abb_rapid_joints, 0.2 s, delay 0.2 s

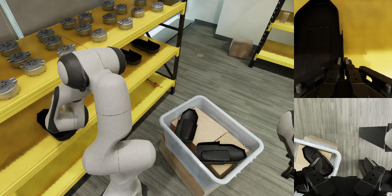R joints -1 -40 0 -152 1 111 46, 330 -254 301, -2 2 -100, -100 4 2, 85. L joints 41 23 38 -150 18 200 -76, 106 774 70, 1 51 -86, 100 -7 -3, 6. Camera -202 -15 959, 57 40 -72, 58 -82 -1
T_ROB_R: MoveAbsJ [-0.7,-39.8,-0.3,-152.5,0.6,111.4,45.9], vmax, fine, tool0;
T_ROB_R: g_MoveTo 84.9;
T_ROB_L: MoveAbsJ [41.3,22.9,38.1,-150.1,17.7,199.7,-75.6], vmax, fine, tool0;
T_ROB_L: g_MoveTo 6.1;

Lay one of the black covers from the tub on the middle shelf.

T_ROB_L: MoveAbsJ [43.4,26.8,35.9,-149.2,17.7,202.8,-77.0], vmax, fine, tool0;
T_ROB_L: g_MoveTo 0.3;
